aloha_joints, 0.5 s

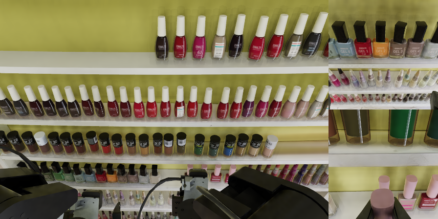R joints 35 134 38 83 36 6, 419 -76 -37, 98 -3 -18, -2 -100 3, 16. L joints -22 129 17 89 -20 -9, 357 170 -69, 93 0 -37, 0 -100 0, 97. Camera 66 -16 503, 77 3 -63, 2 -100 -1
[-0.381, 2.251, 0.289, 1.552, -0.349, -0.150, 0.99, 0.608, 2.333, 0.663, 1.444, 0.626, 0.102, 0.17]

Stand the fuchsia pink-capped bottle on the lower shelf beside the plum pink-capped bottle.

[-0.381, 2.251, 0.289, 1.552, -0.349, -0.150, 1.00, 0.715, 2.388, 0.765, 1.383, 0.771, 0.155, 0.10]
